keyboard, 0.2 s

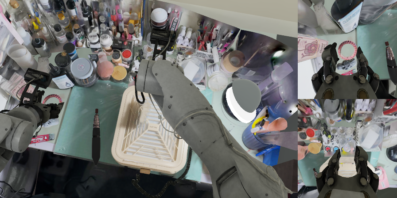R 45 939 383, 8 90 44, 99 -1 -16, 44. L -300 985 301, 14 82 56, 96 2 -28, 56. Camera 1027, 0 95 30, 100 0 0

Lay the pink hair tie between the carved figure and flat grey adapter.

R> a1 L> a9 f18 k3 q1 x15
